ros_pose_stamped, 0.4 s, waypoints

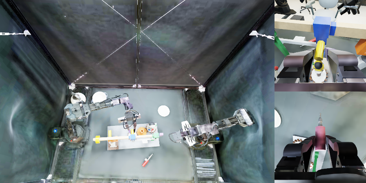R -23 -308 185, 7 18 -98, -96 -24 -11, 19. L -10 29 207, -85 -21 -48, -24 97 1, 17. Camera -232 12 1256, 45 -1 -90, 1 -100 2
right_pose: {position: {x: -0.0227, y: -0.3079, z: 0.1852}, orientation: {x: -0.787, y: 0.610, z: 0.027, w: 0.093}}
right_gripper: {position: 0.0190}
left_pose: {position: {x: -0.0097, y: 0.0295, z: 0.2068}, orientation: {x: 0.109, y: -0.852, z: 0.057, w: 0.509}}
left_gripper: {position: 0.0170}

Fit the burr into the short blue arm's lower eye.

right_pose: {position: {x: -0.0852, y: -0.2871, z: 0.1832}, orientation: {x: -0.949, y: 0.292, z: -0.073, w: 0.095}}
right_gripper: {position: 0.0000}
left_pose: {position: {x: -0.0115, y: 0.0282, z: 0.2040}, orientation: {x: 0.104, y: -0.852, z: 0.053, w: 0.510}}
left_gripper: {position: 0.0021}
